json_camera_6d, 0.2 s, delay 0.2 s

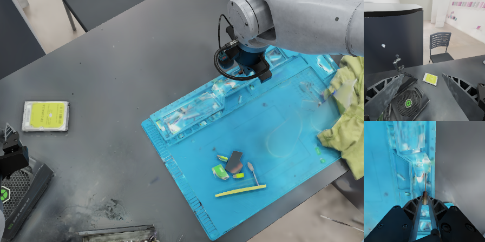R 140 -117 1026, 1 30 95, -50 -83 27, 9. L -311 30 711, -28 -55 79, 93 -35 9, 83. Camera 958, 0 -31 -95
{"right": {"position": [0.140, -0.117, 1.026], "rotation": [-0.868, 0.475, -0.146, -0.497, -0.826, 0.267], "gripper": 0.009}, "left": {"position": [-0.311, 0.030, 0.711], "rotation": [-0.223, -0.762, -0.608, 0.934, -0.345, 0.090], "gripper": 0.083}}

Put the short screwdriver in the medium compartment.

{"right": {"position": [0.140, -0.115, 1.029], "rotation": [-0.868, 0.472, -0.153, -0.497, -0.826, 0.267], "gripper": 0.024}, "left": {"position": [-0.311, 0.030, 0.711], "rotation": [-0.223, -0.762, -0.608, 0.934, -0.345, 0.090], "gripper": 0.082}}
